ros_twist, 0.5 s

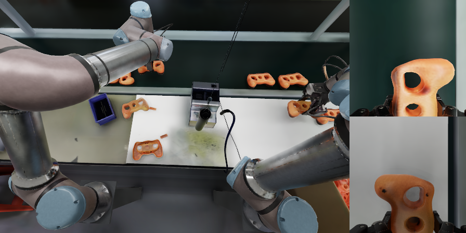R 446 -599 69, 0 0 -100, 100 -1 0, 64. L 683 160 67, -1 0 -100, -100 0 1, 65. Camera 78 -3 757, 40 3 -92, 4 -100 -2

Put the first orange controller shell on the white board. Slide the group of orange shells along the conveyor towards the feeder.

right_twist: {linear: {x: 0.001, y: 0.002, z: 0.001}, angular: {x: 0.00, y: 0.00, z: 0.00}}
right_gripper: {position: 0.024}
left_twist: {linear: {x: 0.000, y: 0.000, z: 0.000}, angular: {x: 0.00, y: 0.00, z: 0.00}}
left_gripper: {position: 0.025}
